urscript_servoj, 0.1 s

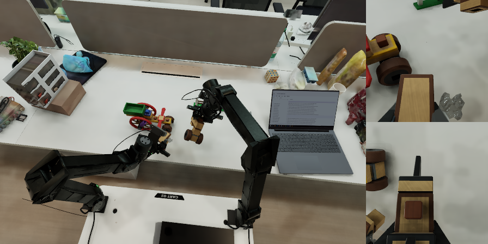R joints 24 112 104 -66 -15 29, 382 -85 134, 10 35 -93, -3 -93 -36, 31. L joints -45 80 28 22 -13 -7, 296 65 78, 75 -44 -50, -50 -86 0, 31. Camera -101 -41 888, 52 3 -85, 9 -100 2
servoj([0.4146, 1.9609, 1.8189, -1.1487, -0.2700, 0.4993]) # right
rq_move(166) # right
servoj([-0.7853, 1.3948, 0.4822, 0.3904, -0.2330, -0.1163]) # left
rq_move(167) # left

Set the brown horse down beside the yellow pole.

servoj([0.4448, 1.9928, 1.8468, -1.0718, -0.3472, 0.2005]) # right
rq_move(255) # right
servoj([-0.7854, 1.3957, 0.4822, 0.3908, -0.2337, -0.1165]) # left
rq_move(255) # left
